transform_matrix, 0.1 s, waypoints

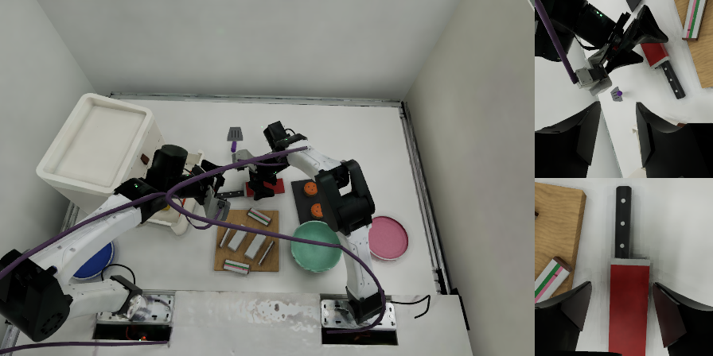R 371 -6 41, -17 68 -71, 98 18 -5, 73. L 314 79 204, 36 -73 -58, -61 29 -74, 42. Camera -89 -42 963, 47 0 -88, 3 -100 2
right matrix: -0.095 0.982 -0.165 0.371 0.710 0.183 0.680 -0.006 0.698 -0.053 -0.714 0.041; gripper: 0.073
left matrix: -0.707 -0.608 0.360 0.314 -0.618 0.286 -0.732 0.079 0.342 -0.741 -0.578 0.204; gripper: 0.042

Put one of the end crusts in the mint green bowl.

right matrix: -0.104 0.986 -0.134 0.380 0.699 0.168 0.695 -0.009 0.708 -0.021 -0.706 0.065
left matrix: -0.708 -0.609 0.358 0.314 -0.617 0.285 -0.734 0.079 0.345 -0.740 -0.577 0.204
